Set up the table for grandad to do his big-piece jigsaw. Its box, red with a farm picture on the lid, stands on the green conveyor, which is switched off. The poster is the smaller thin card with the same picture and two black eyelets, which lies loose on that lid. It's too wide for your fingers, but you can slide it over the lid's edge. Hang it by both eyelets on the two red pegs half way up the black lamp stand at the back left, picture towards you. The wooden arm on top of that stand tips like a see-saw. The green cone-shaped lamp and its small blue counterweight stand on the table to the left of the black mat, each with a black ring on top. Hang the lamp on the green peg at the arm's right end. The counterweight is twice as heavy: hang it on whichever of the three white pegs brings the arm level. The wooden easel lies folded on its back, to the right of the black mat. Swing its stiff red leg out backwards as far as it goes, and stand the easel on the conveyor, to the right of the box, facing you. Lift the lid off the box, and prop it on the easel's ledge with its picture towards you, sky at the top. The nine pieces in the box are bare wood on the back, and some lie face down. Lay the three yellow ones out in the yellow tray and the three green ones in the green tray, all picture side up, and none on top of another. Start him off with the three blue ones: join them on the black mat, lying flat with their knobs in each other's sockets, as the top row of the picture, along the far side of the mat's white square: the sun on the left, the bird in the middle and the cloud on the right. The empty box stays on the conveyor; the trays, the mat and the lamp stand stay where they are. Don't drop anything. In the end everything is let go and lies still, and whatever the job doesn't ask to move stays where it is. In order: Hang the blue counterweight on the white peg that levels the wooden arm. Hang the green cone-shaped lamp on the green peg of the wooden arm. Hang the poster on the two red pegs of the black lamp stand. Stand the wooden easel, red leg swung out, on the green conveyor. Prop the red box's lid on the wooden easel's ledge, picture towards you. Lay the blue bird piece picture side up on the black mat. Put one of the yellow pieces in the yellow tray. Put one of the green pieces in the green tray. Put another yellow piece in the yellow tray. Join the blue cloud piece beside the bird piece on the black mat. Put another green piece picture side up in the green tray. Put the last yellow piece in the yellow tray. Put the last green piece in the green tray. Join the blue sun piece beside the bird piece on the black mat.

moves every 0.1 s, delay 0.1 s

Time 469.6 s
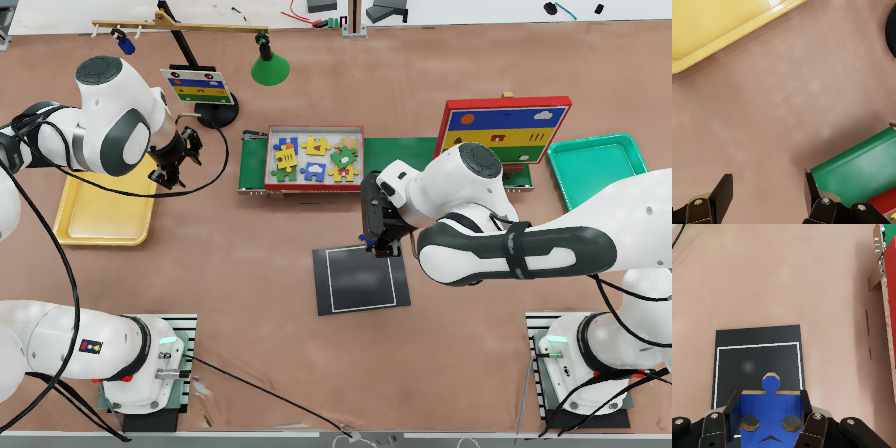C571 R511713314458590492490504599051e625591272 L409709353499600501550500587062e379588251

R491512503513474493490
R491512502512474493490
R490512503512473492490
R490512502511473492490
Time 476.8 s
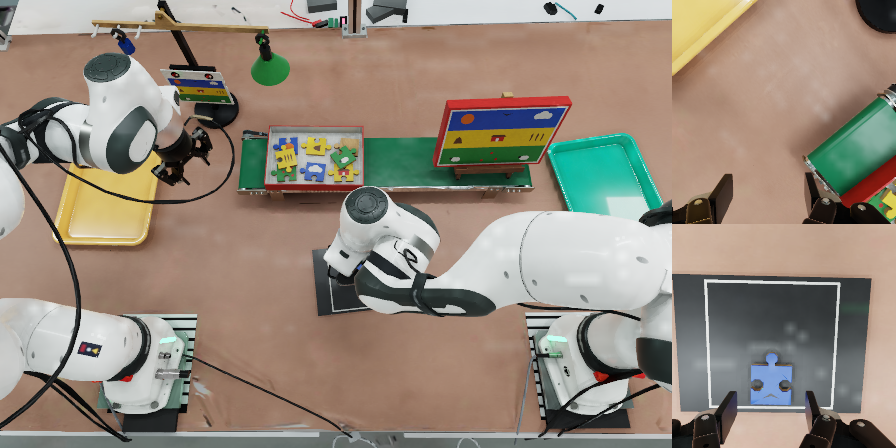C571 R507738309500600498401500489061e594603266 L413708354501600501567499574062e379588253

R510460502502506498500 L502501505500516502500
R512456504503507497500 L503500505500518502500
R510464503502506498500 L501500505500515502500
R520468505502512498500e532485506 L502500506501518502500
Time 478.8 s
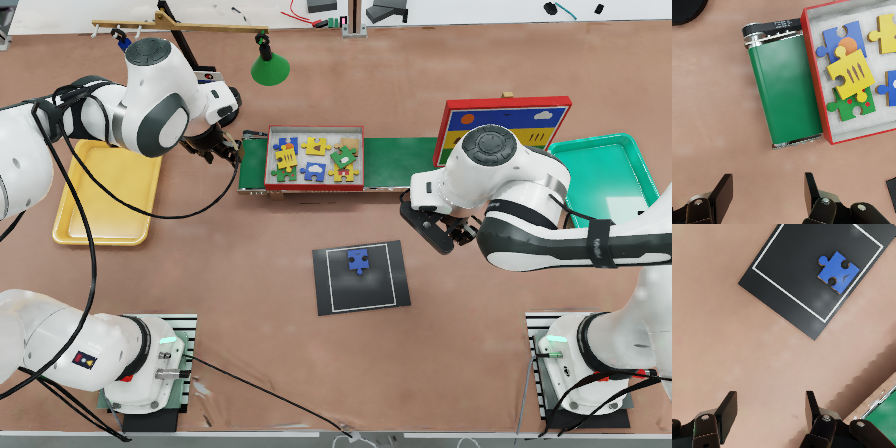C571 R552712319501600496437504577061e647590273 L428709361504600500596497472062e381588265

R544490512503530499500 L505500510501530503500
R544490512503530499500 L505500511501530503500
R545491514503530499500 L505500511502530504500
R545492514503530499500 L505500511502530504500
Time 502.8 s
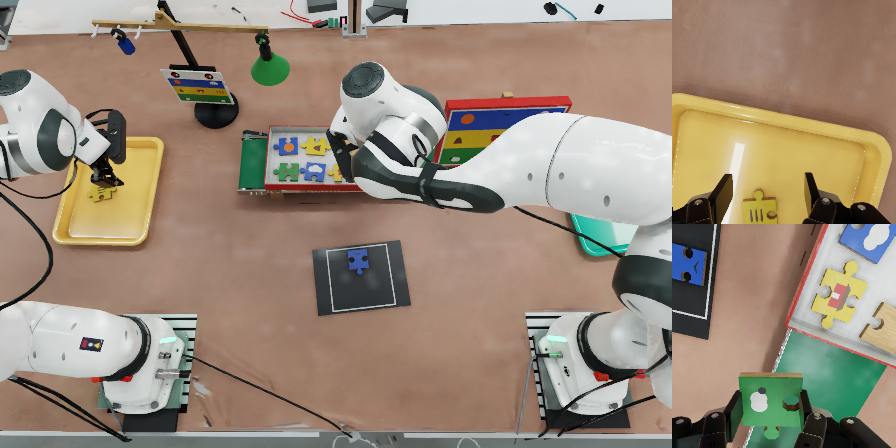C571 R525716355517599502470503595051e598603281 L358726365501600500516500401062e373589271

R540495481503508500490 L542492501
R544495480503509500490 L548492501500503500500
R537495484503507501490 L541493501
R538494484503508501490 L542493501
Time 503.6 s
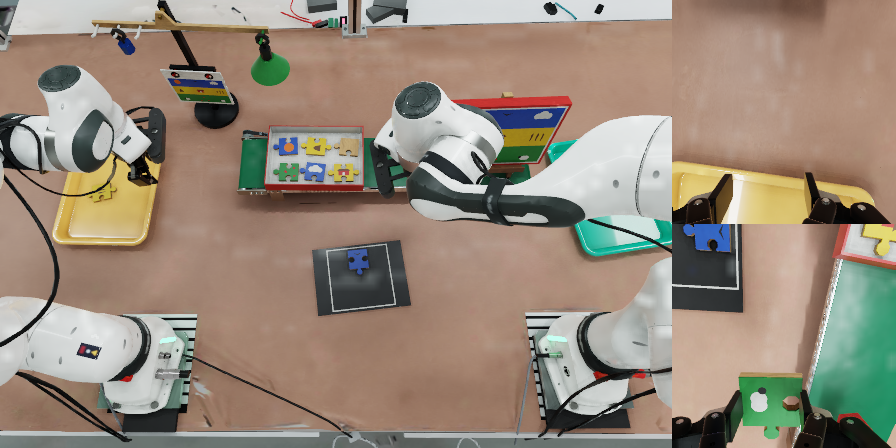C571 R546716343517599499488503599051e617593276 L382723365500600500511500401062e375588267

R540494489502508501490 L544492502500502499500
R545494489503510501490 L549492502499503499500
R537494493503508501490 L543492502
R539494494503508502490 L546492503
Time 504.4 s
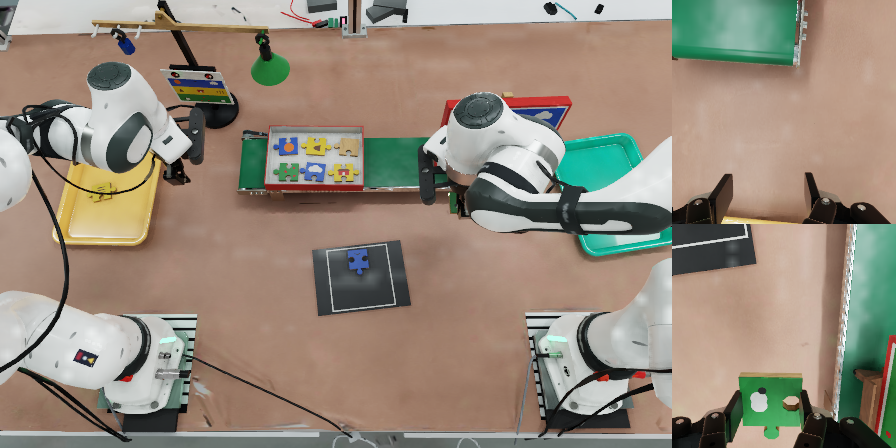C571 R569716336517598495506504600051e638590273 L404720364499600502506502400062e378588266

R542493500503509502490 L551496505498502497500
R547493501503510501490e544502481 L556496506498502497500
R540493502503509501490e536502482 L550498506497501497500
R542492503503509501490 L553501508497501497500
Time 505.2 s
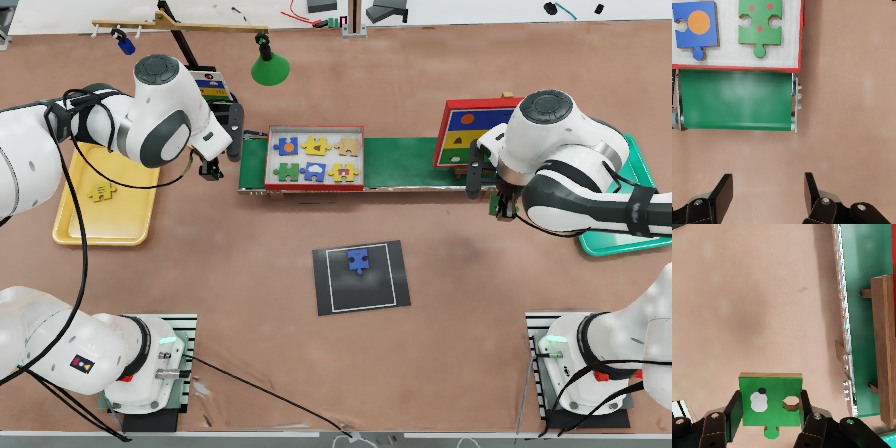C571 R592717334514599492524505597051e656591265 L426715365499600504500504400062e382589269

R546493505503509499490 L557506515495501498500
R551493506502510499490 L561505517495502497500
R543493506502509499490 L554506515496501497500
R544494507502509499490 L555508517496501497500
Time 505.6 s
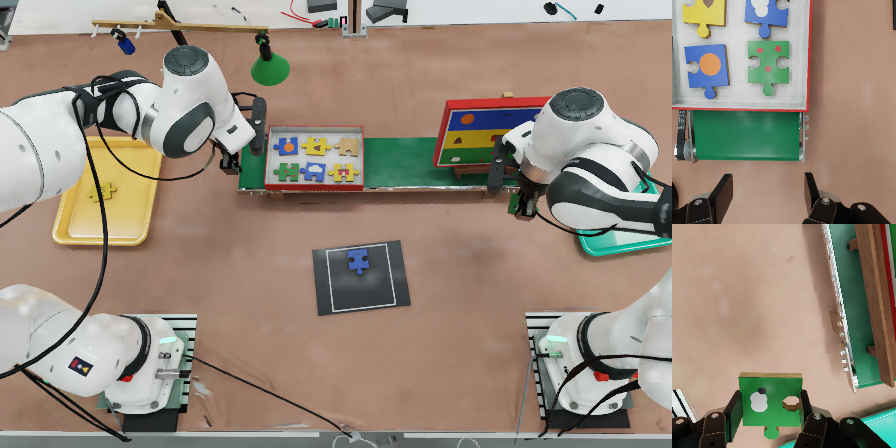C571 R603717335513599491532505595051e662592261 L438714368499600504498504400062e387590275

R546495507502509499490 L555509519495501497500
R551496508502510498490 L559508522495502498500
R544495508502509498490 L552509519495502498500
R545496509502509498490 L554510521495502498500
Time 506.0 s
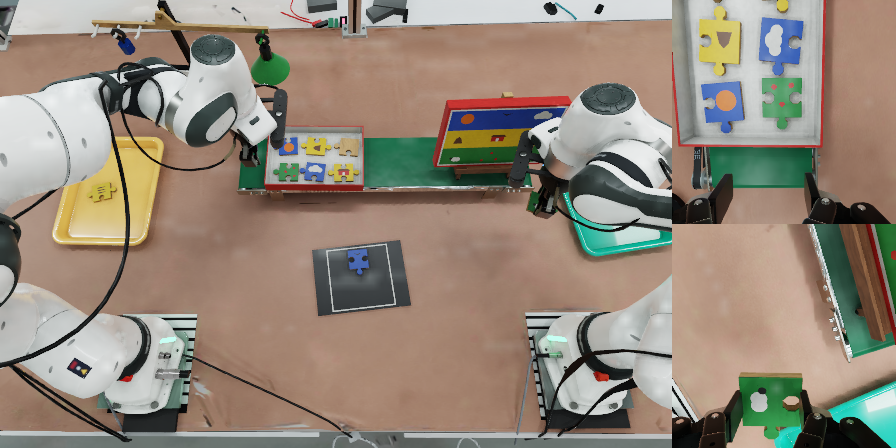C571 R613718336512599490539505592051e666593257 L447714372499600504496504400062e391592280

R546496510502509498490 L555511523496502498500
R551498511502510498490e516508484 L558511525496502498500
R544497509502508498490e515508487 L550511521496502498500
R545498510501509498490 L551513522496502499500
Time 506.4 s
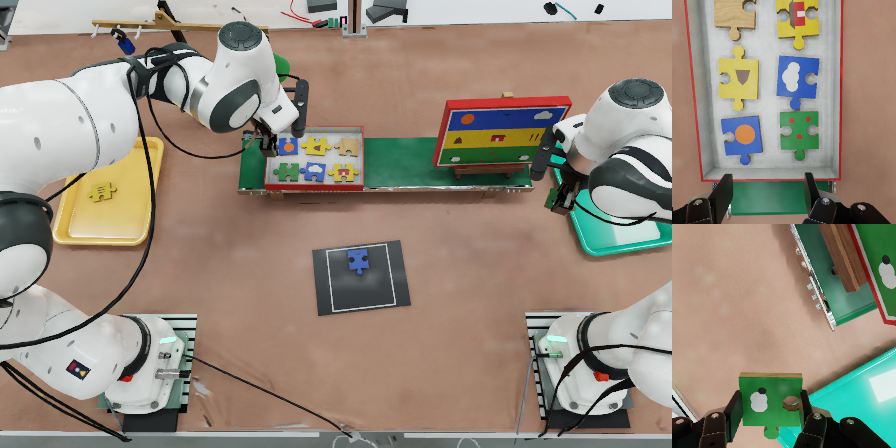C571 R626719338511599488549505587051e669594253 L460713379500600503494503400062e397596288

R546499510501509498490 L552514524496502499500
R551500513501510497490 L556514526496502499500
R544499513502508497490 L549514523496502499500
R546500516502508497490 L541528518497502499500
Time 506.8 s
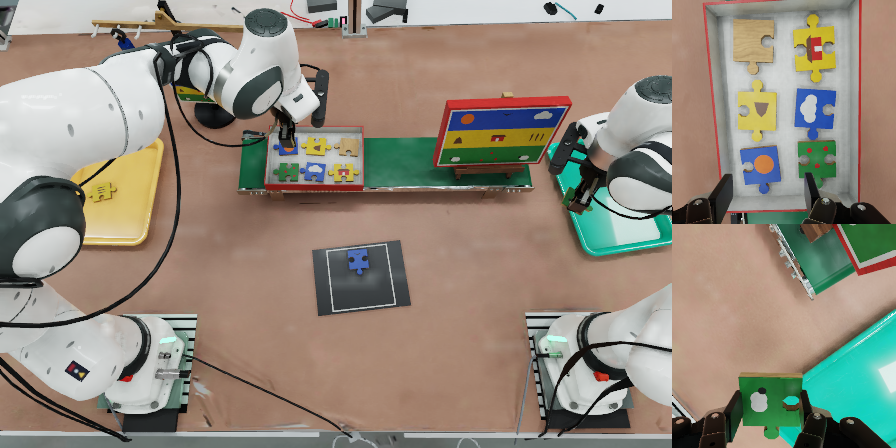C571 R637721339510599486557506582051e671595252 L471713385500600502492502400062e402601295

R548501520502508497490 L533542514497502499500
R553502524502509496490 L527553510497502500500
R547501523501507496490 L524547509
R550504525501507495490 L522535508
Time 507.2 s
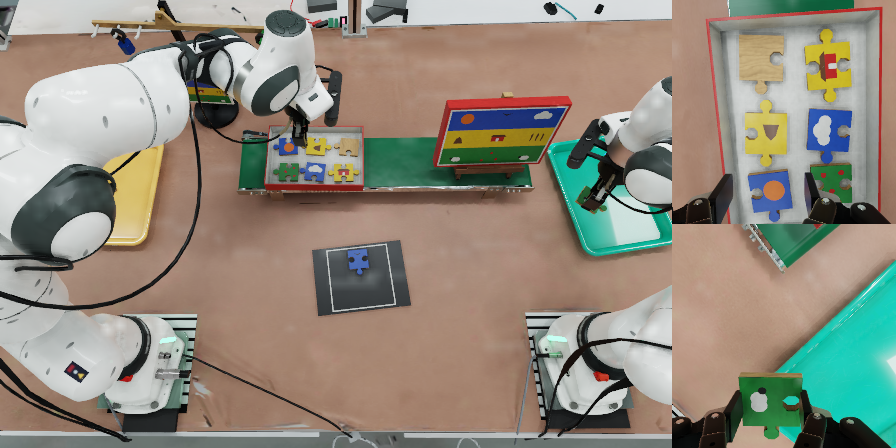C571 R646723341507599486565506576051e671596251 L475722387499600500491500400062e407606300

R553506527500507494490 L520522507
R559509529500508493490 L518513505
R552507525500506493490e481491530 L517510504
R554507525499506493490e479491533 L514510503
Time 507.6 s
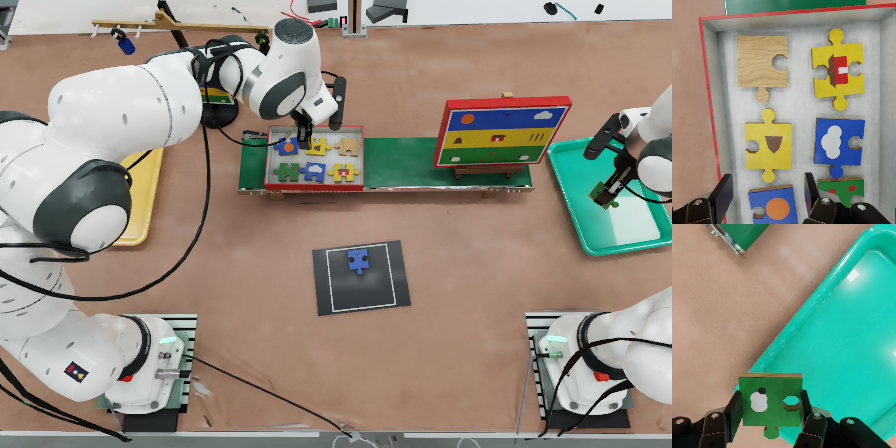C571 R657726345506599485571506570051e669595254 L477725388500600500490500400062e409609303

R555507525499507493490 L510510502
R558508527499508493490 L506508501
R549505525499506494490 L502504501
R548509525499506494490
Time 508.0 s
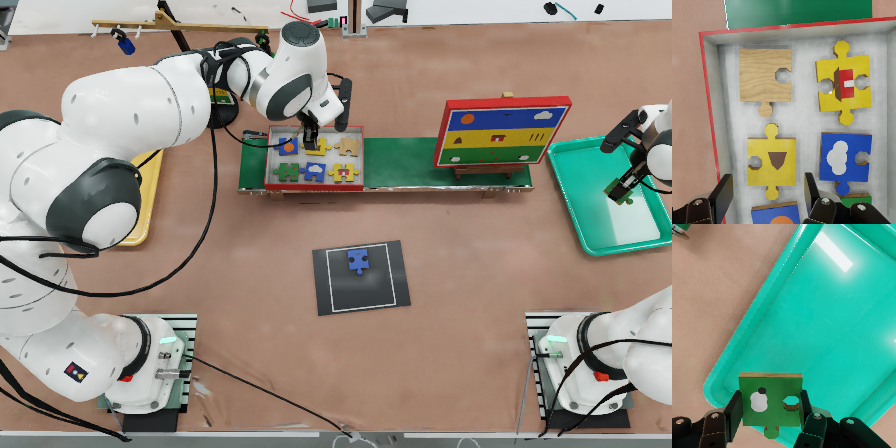C571 R669729349506599485577505563051e665593261 L480729389500600500490500400062e410611305

R548513525498506494490 L499497499
R553517526498507493490 L498497498
R549512523498505491490 L498497498
R546519521498503489490 L498498497
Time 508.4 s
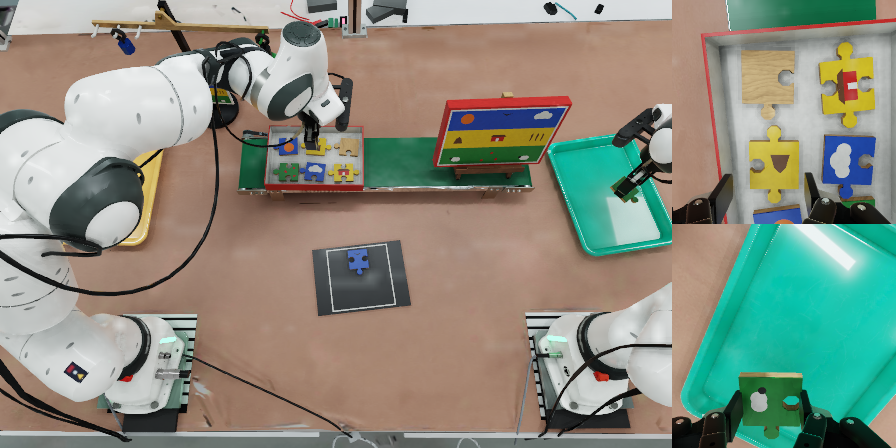C571 R676735352500599484582509556051e656592273 L480728389500600500490500400062e411611305

R539526519498501489490 L498498497
R536534516498500489490 L498498497
R537530512497499488490 L498498497
R532530508496498489490 L498498497
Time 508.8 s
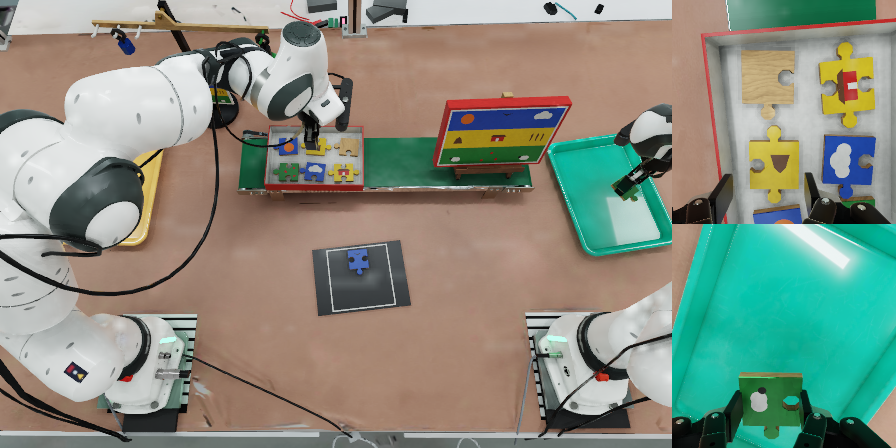C571 R681743355503599484584506553051e639594289 L480728389500600500490500400062e411611305

R524525509497498493490 L498498497
R518521511499498496490 L498498497
R515516512500498497490 L497499497
R514513512500498498490 L498500497
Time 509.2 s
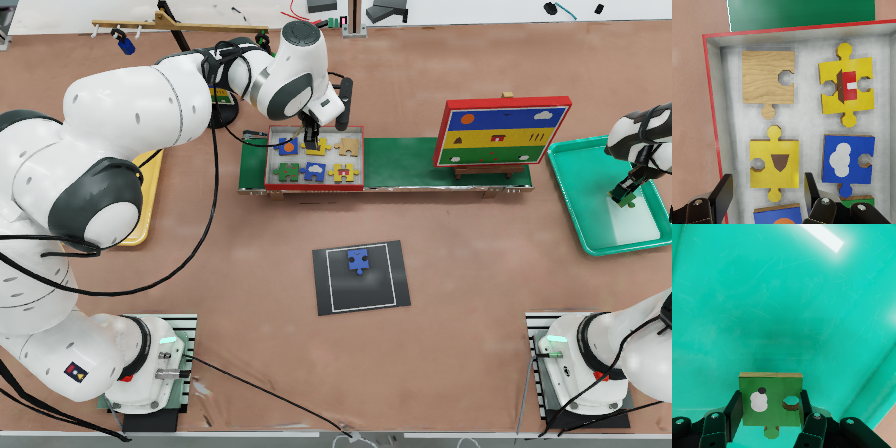C571 R684751354508598482585503553051e631599300 L480728389500600500490500400062e410611305

R514511511500498498490 L498500498
R513510512500498498490
R513510511500498498490
R513510511500498497490
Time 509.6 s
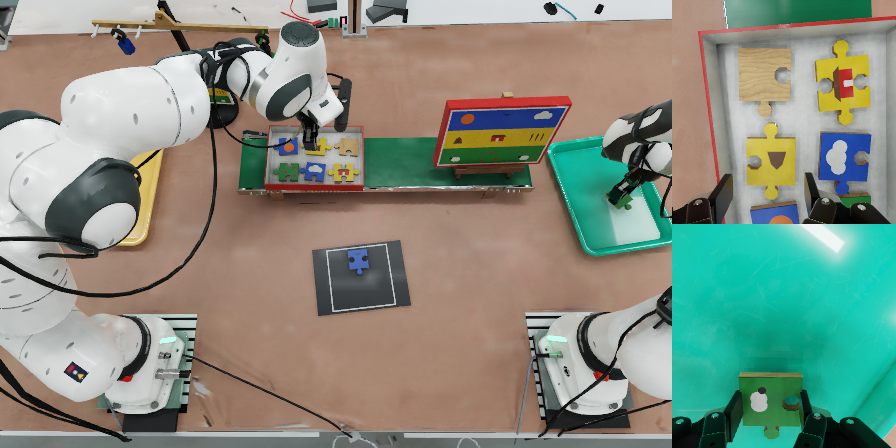C571 R684754354507598482585504553051e630601303 L480728388500600500490500400062e410610305

R513511511500497497490
R513508511500497497490
R513506511500497498490
R513503511500498498490
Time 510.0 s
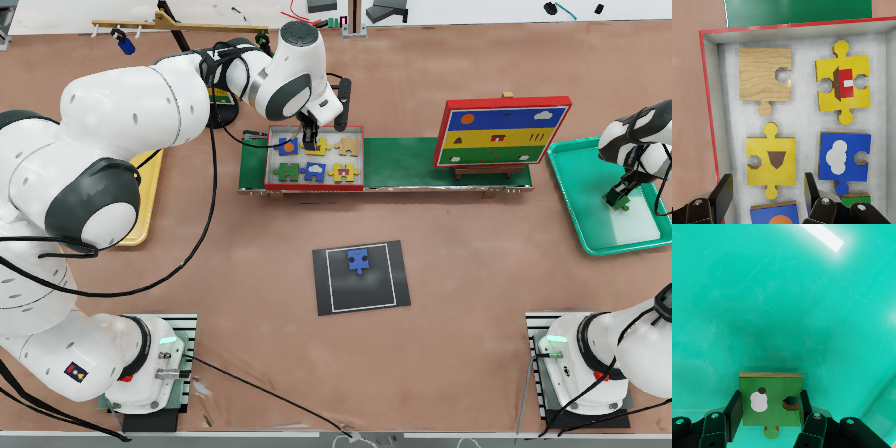C571 R684757354508598482585503553051e630603306 L480728388501600500491500400062e410610305

R513502511
R512501511
R512501511
R511501509
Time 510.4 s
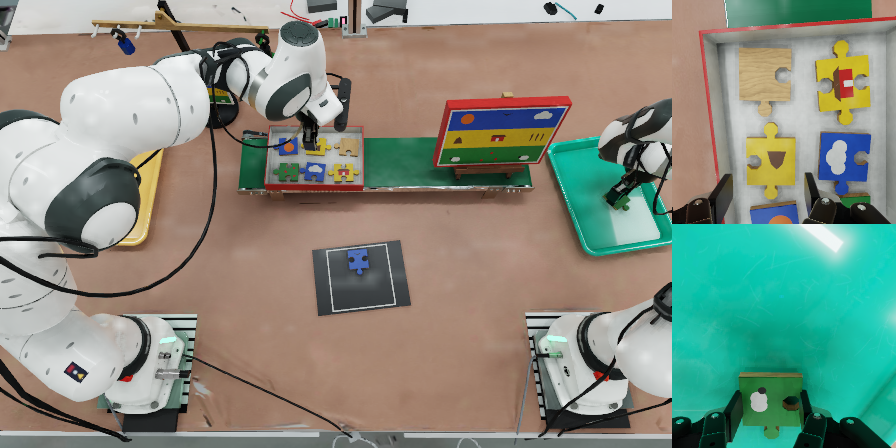C571 R685757356508598482584503554051e630604307 L480728388501600500491500400062e410610305

R508502506500499498514
R504502502500499499510
R500501500500500500510
hold
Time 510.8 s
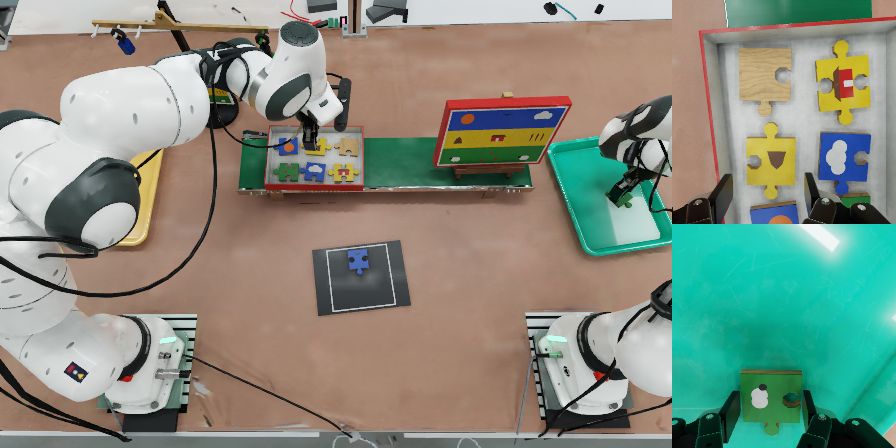C571 R687758357510598482584502555061e629605309 L480728388501600500491500400062e410610305

R499498500
R499498500
R499498500
R498498500
R498498500
R498498500
R498498500
R498498500
R498498500
R498498500
R498498499
R498499499
R499499498
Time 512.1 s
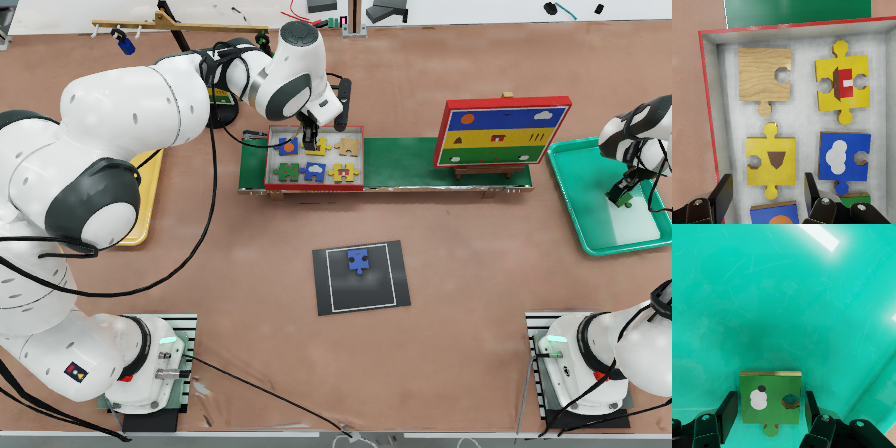C571 R687757358510598482584501555061e629605309 L480728388501600499490500400062e410610305

R499500497
R499500497
R499501497
R499501497
R499500498
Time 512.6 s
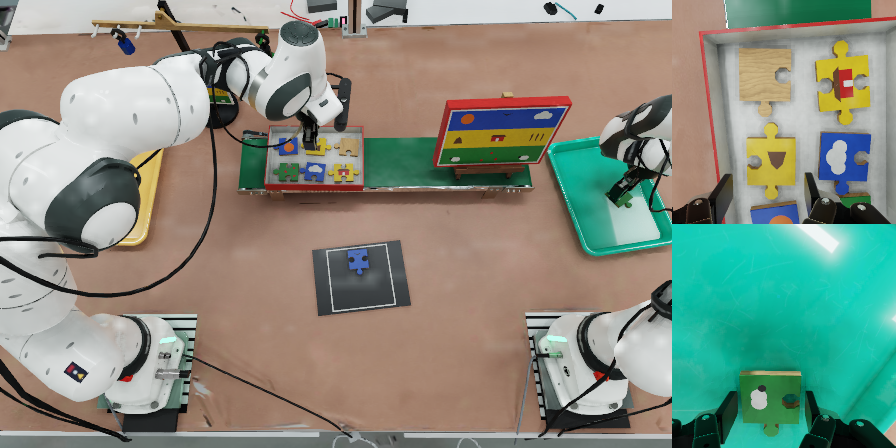C571 R687757357509598482584502554061e629605308 L480728389501600500490500400062e410610305

hold
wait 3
L502508499
L503515498500501500500
L503521498
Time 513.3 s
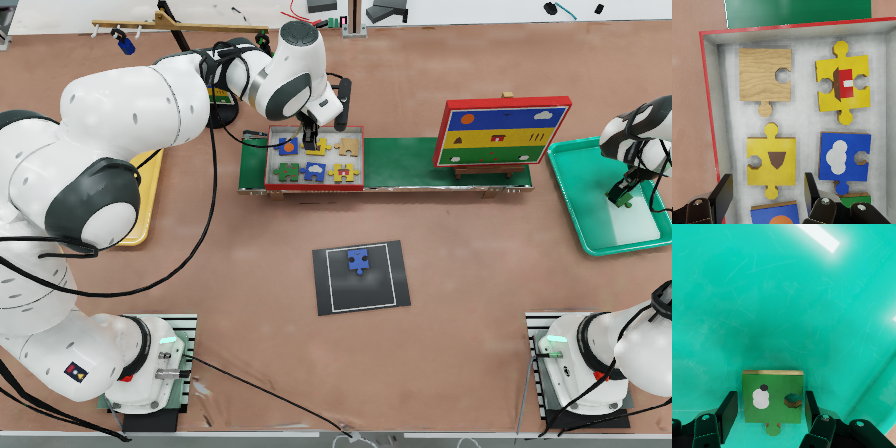C571 R687757357509598482584502554061e629605308 L480728388501600499490499400062e410611305

L503525499
L503525500
L502519500
L502515501
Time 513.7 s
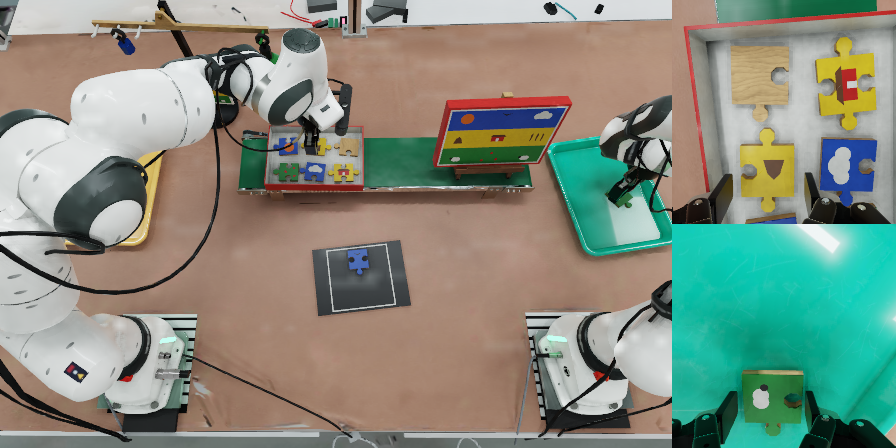C571 R687757357509598482584502554061e629605308 L480734388501600498490499401062e411612306

L501513501
L501513501
L501514501
L501515501
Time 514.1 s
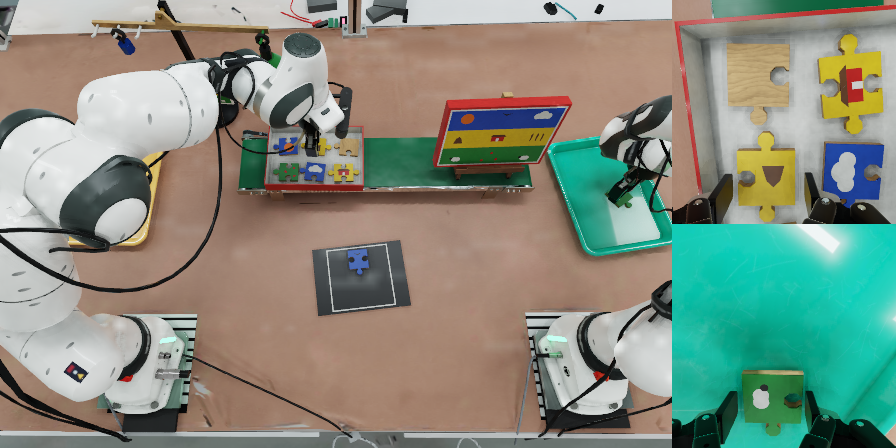C571 R687757357509598482584502554061e629605308 L480736388501600498490498401062e412613307

L501513500
L500510500
L500507501
L500506501
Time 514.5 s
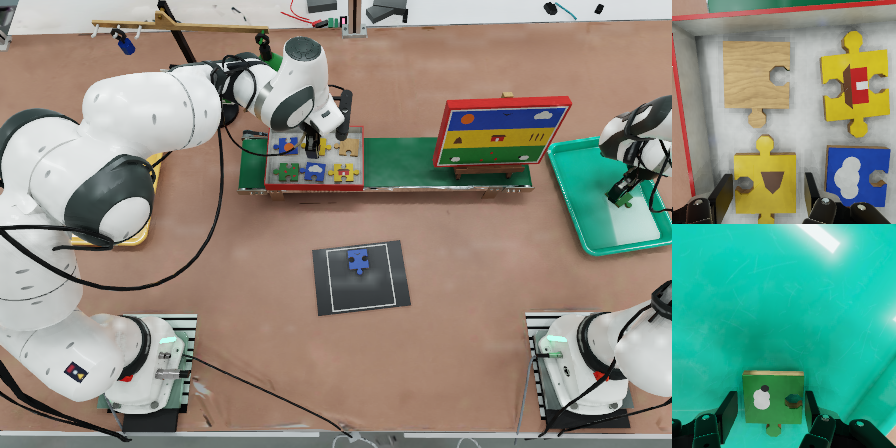C571 R687757357509598482584502554061e629605308 L480738388501600498490498401062e412614308

L500505501
L500505501
L500505500
L499504500
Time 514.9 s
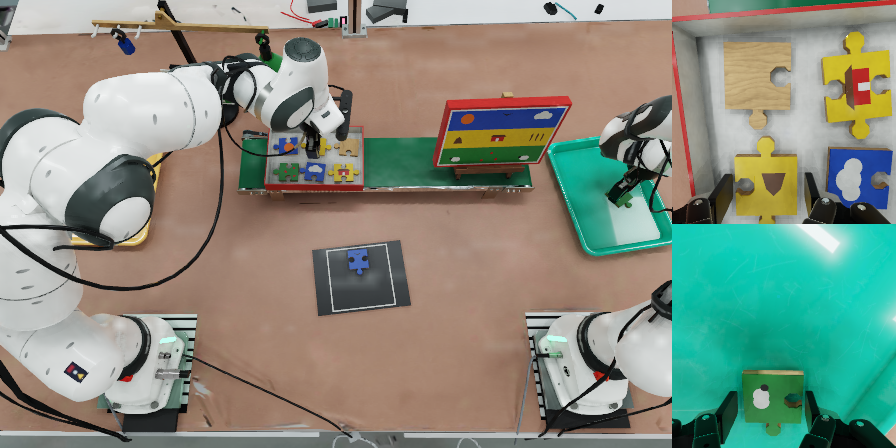C571 R687757357509598482584502554061e629605308 L481738388501600499490499401062e412614308

L499503500501501501460
L499501500501501501460
L499499501501501501460
L499501500500501501460
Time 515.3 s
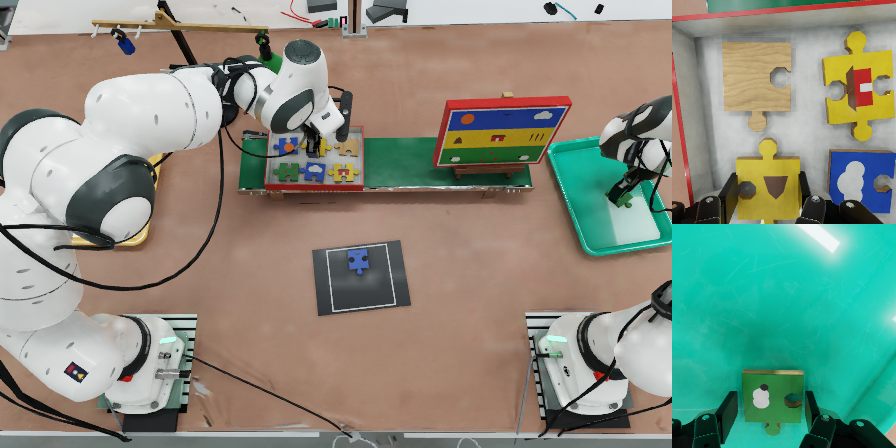C571 R687757357509598482584502555061e629605308 L481739388502600499489499401051e413615308

L498500501500501501460
L498500501500500501460
hold
hold
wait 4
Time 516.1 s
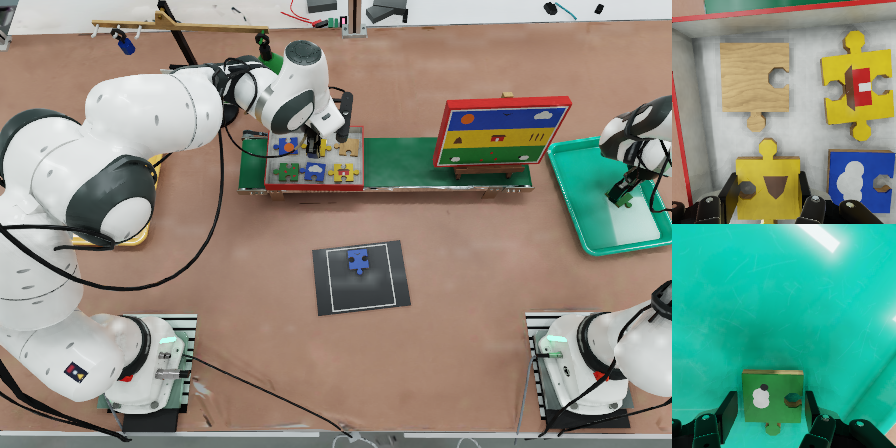C571 R687757357509598482584502555061e629604307 L481739388501600499489500401051e412614308

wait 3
R500477500 L499477500
R500453500 L499453500
R493432500501500501500 L494434496500497500490
R483424502503500503500 L487421490501495499490
R476444500504501506500 L487437488501495498490
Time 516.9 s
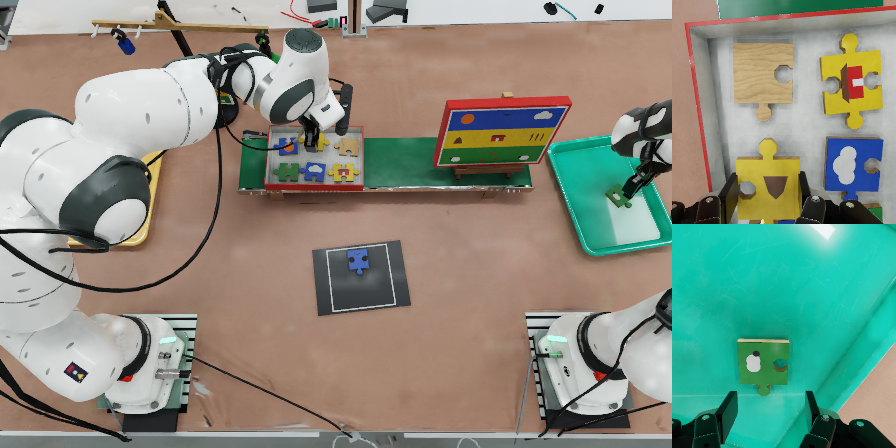C571 R692741357518596479582497557061e634598297 L479727389499600499491499400051e410611305

R461464495505500510500 L477458480501492498490
R453476491504499511500 L468480473500489498490
R449476493505498510500 L460493467499486498490
R458477500506499509500 L469495472499489497490
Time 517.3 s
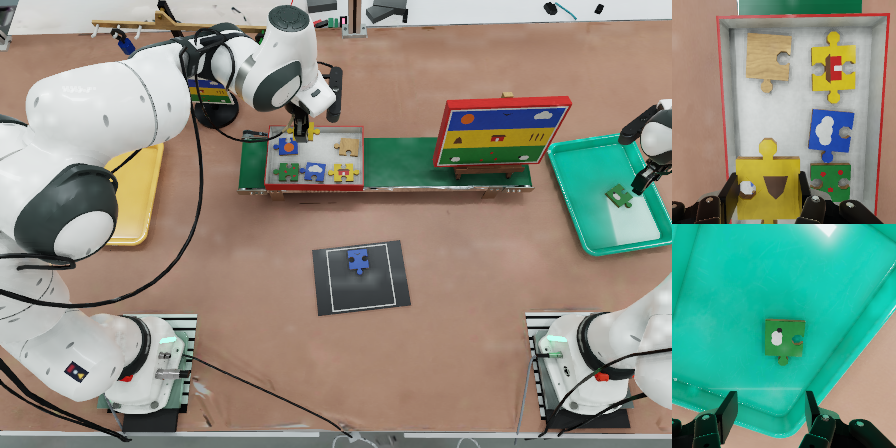C571 R682732352514596478581501558061e654592276 L471718385497600499500499400051e405604299

R462477501506498507500 L470493472500488495490
R463480497505497504500 L469492472501487495490
R459483493503497502500 L466491469501485494490
R466486494503497501500 L473491472501488494490
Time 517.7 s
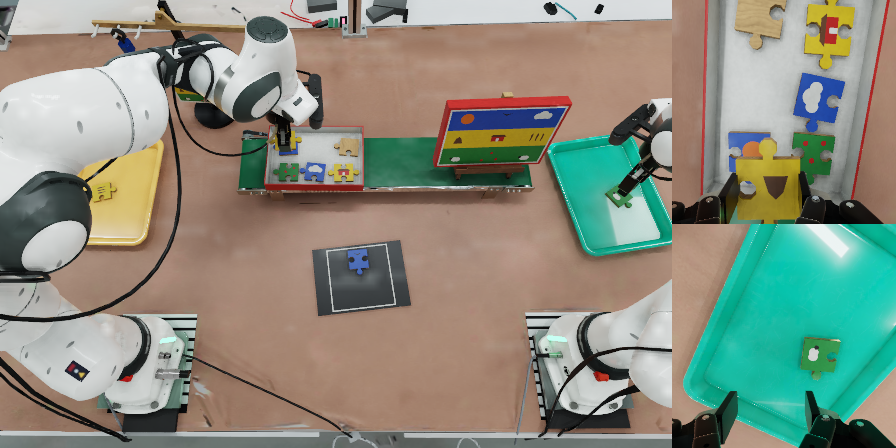C571 R672728350509598481579504561061e666593265 L461719381496600499509500400051e401600294

R465485493503497501500 L472491473501487494490
R465484491503497501500 L470492473501486494490
R460483489503497501500 L465493473501484494490
R468484492503498501500 L473493477501487493490
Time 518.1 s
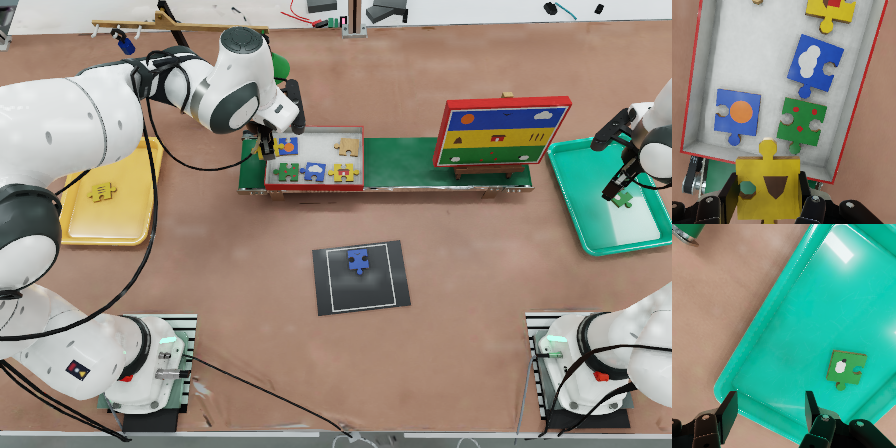C571 R658726347509598482576505565061e670594259 L449719375495600499523500403051e395595287

R466484492503498502500 L471493479501486493490
R465485491503497502500 L469494481502485494490
R459484489503497502500 L464495482502484494490
R466486491503498502500 L472495485502487494490
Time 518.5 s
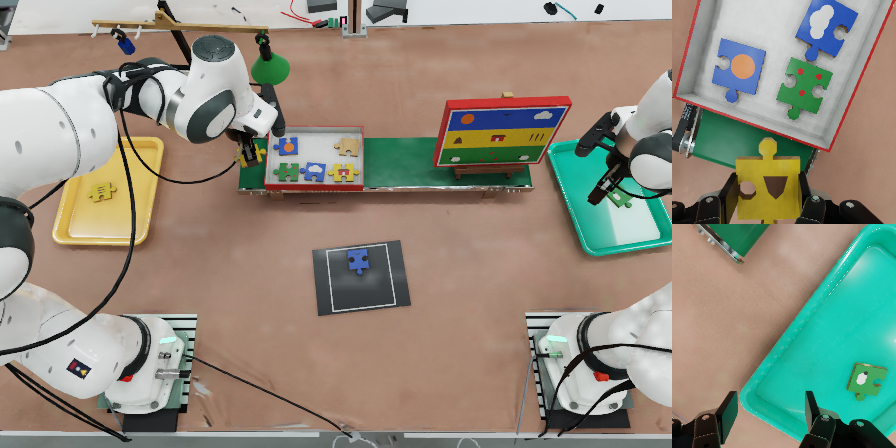C571 R648724343509598484573505569061e672596256 L437719371496600498535500407051e390592282

R462486491502498502500 L470495488502486494490
R458486491502497503500 L469496490502485494490
R451486491501497503500 L465497492502484494490
R458487492501498503500 L473496493503487494490
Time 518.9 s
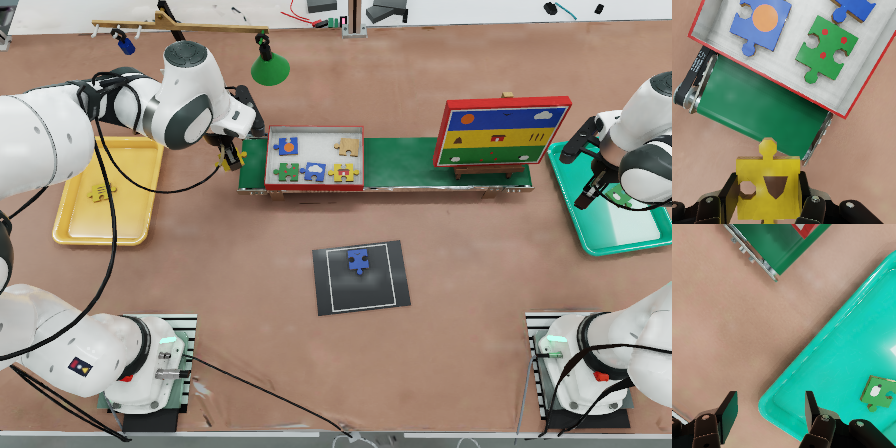C571 R638722341509599486569504572061e674596254 L425720370496600498547500412051e387591279

R457487492500498503500 L472497495503486494490
R455488492500498503500 L471497497503485494490
R450488491500498503500 L466498500503484494490
R457489493500498503500 L473498500503487495490
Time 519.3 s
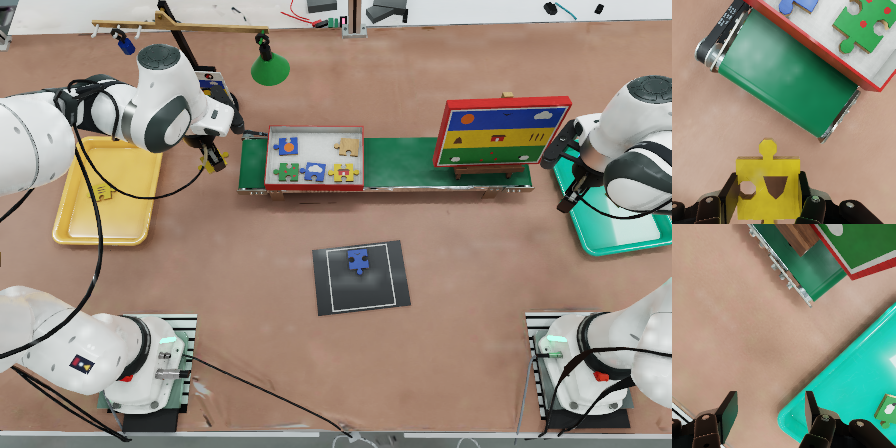C571 R626720338508599487566504575061e674597255 L414722370496600498558501419051e384590277

R456490494500498503500 L472498502503487495490
R454491495500498503500 L471498503503486495490
R449491496500498503500 L467499504503485495490
R457492499e488495516 L474498503503487495490
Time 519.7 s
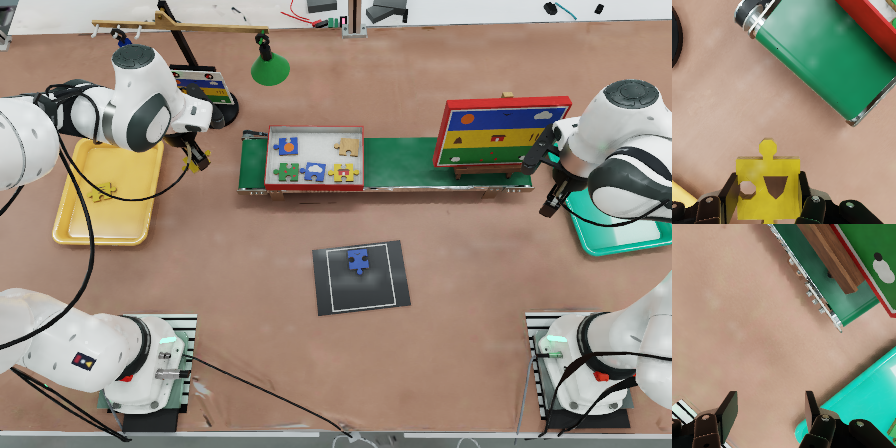C571 R615719335507599487562506578061e674596258 L402723371497600497568501426051e382590277

R455493503501498502500e482492519 L473499504504487495490
R452494506501498502500 L472500505504486495490
R446494507501498502500 L468502507504485496490
R456496509 L475501506503487496490
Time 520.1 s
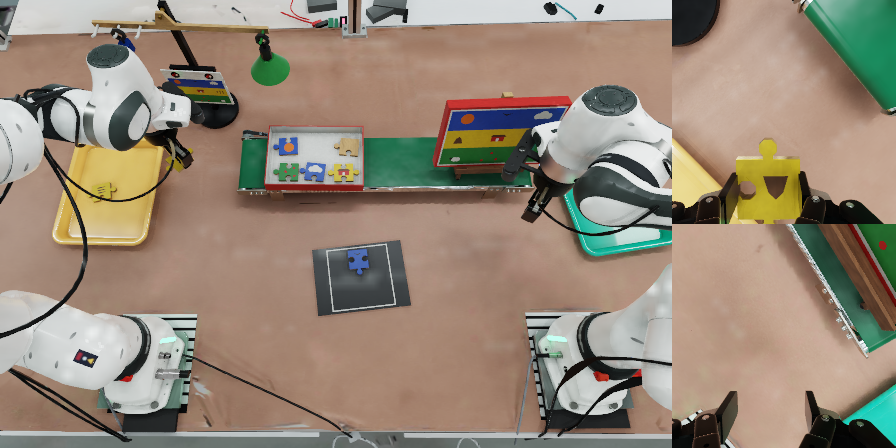C571 R603718333504599488558507581061e672596262 L391724373497600498576501435051e380590278

R454497511501498499500 L473502507503487496490
R451499512501498499500 L472504509503486496490
R445499512501497500500 L467506511503484496490
R454500512 L474506510503487496490
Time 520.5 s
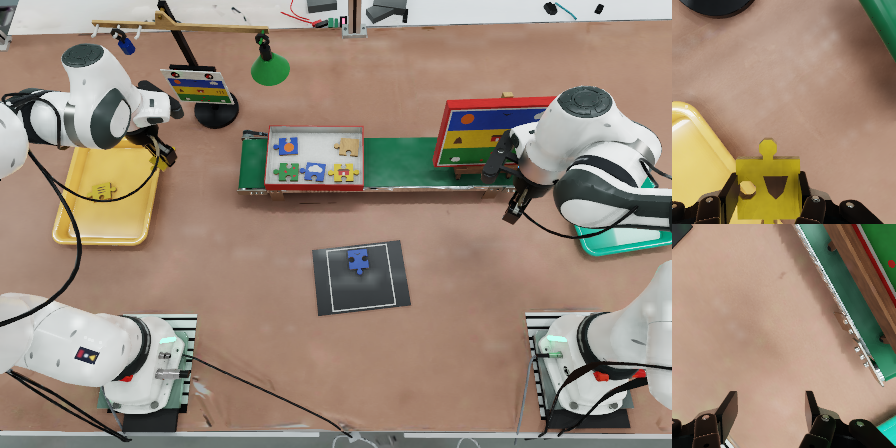C571 R591717332503599489554507584061e667594267 L379725374497600498583501445051e378590278

R453500514502498499500 L473507512503487496490
R450500515502497499500 L472507514503486496490
R444500515502497500500 L467507516504484497490
R452500514501497500500 L474506516503487497490
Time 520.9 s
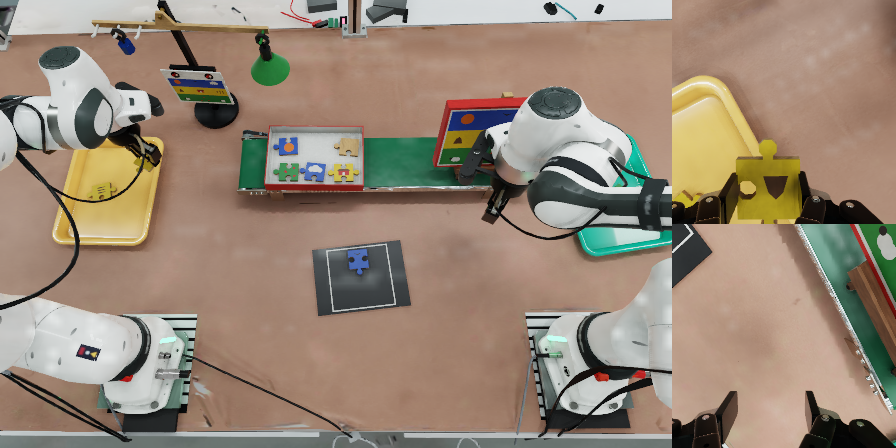C571 R580717333504599490552507585061e658592272 L368727375498600498589501455051e377591281

R450502515501496500500 L472506517503486497490
R448502517501495500500 L471506518503485497490
R443502518501495501500 L465507519504484497490
R451502517501496500500 L473506518504487497490
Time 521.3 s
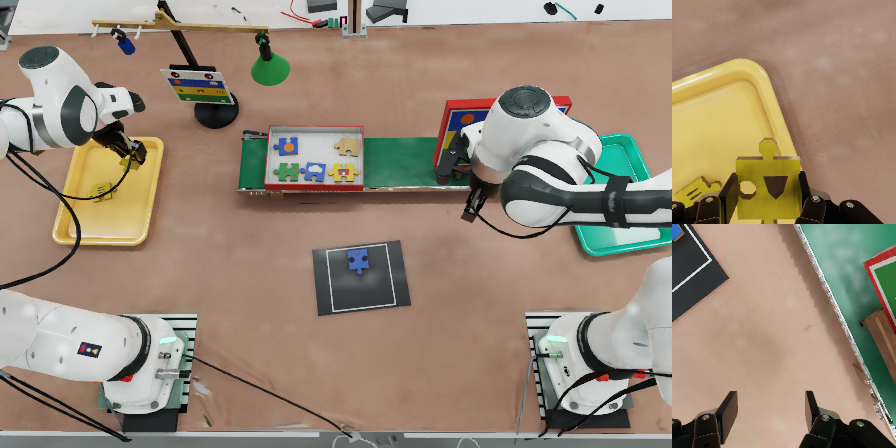C571 R568716335503599490548507587061e647590274 L357729377498600498594501467051e376592285

R449503518502495500500 L472510518504487497490
R446504519502495500500 L472514518503487497490
R441504520502494501500 L467517519503486498490
R449504518501495501500 L473515517503488498490
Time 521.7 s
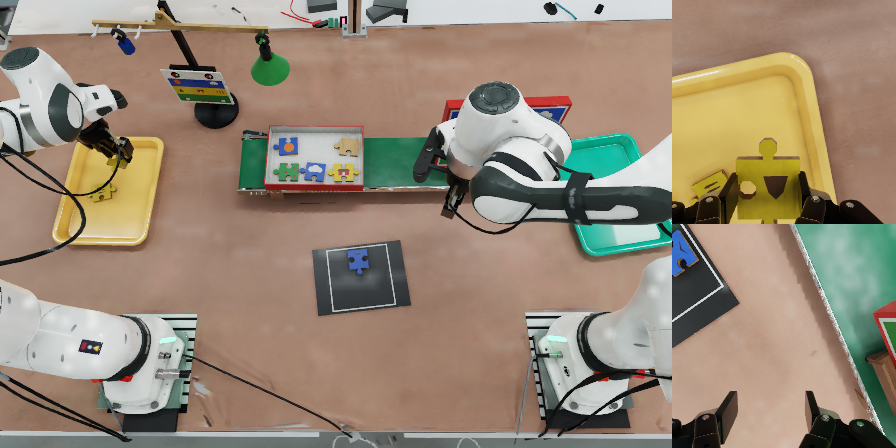C571 R557716337503600492544506589061e636590275 L347732378498600498598501479051e375594290

R448506519502495501500 L480524517504491498490
R446506520501494501500 L488533516504493498490
R441506521501494501500 L491541514504494498490
R449506519501495501500 L494535513503496498490
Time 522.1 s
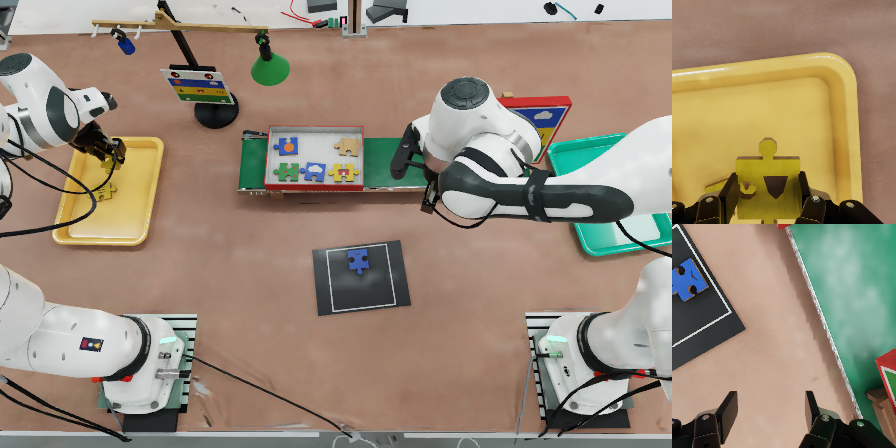C571 R546715341502600493540506591061e624592276 L341740380498600498599502487051e375597297

R448507520501495500500 L497538512503498498490
R447508520500494500500 L500540513504499497490
R443507521500494500500 L502544512504499497490
R451507518500495500500 L502536511504499498490
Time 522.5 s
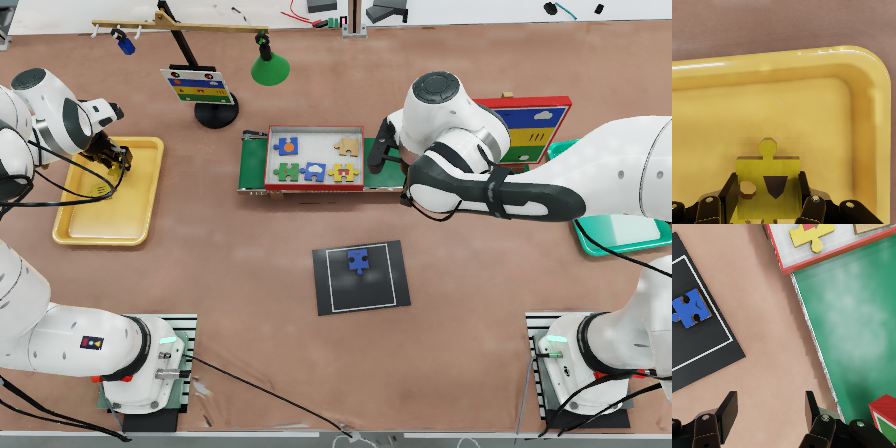C571 R534715346502600495536504593061e613595276 L340751380499600498599501488051e375602306

R450508519499495500500 L501523510504499498490
R449509520499494500500 L502509511504499498490
R445509522498493501500 L503500511505499497490
R452510519498494501500 L503499509504499497490
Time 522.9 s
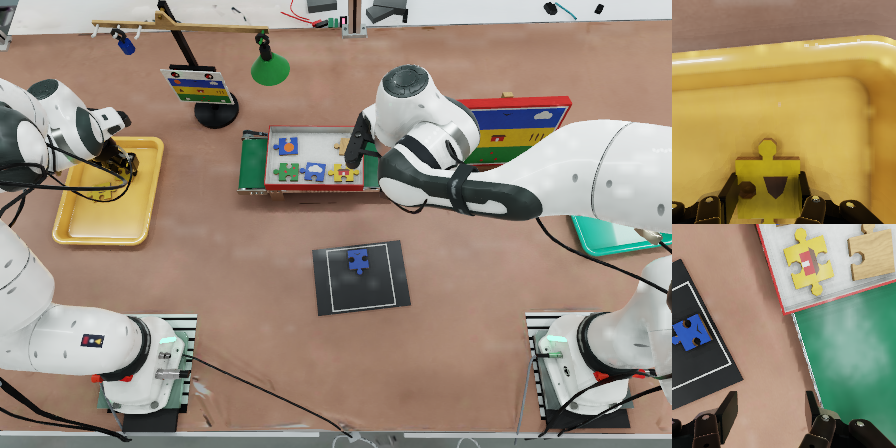C571 R525714350502600497532502595061e604598277 L339757381498600497599502488051e375606311

R450512520498494501500 L503499508504499497490
R448513520498494501500 L503499508504499498490
R443512521498494501500 L502499507504499498490
R451512517498495501500 L502500505
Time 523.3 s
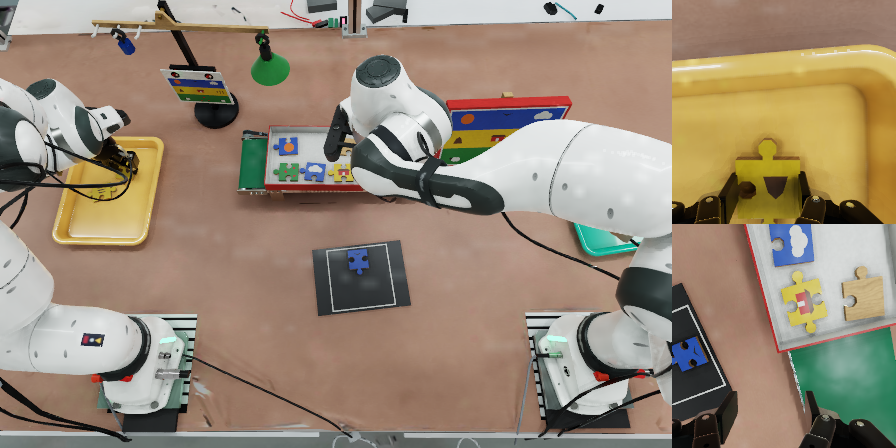C571 R513714356502600498527501596061e594605279 L340757382500600500599500489051e374606311

R449514518498494501500 L501500502
R447515518498494502500
R442514520497493502500
R450515516497494502500
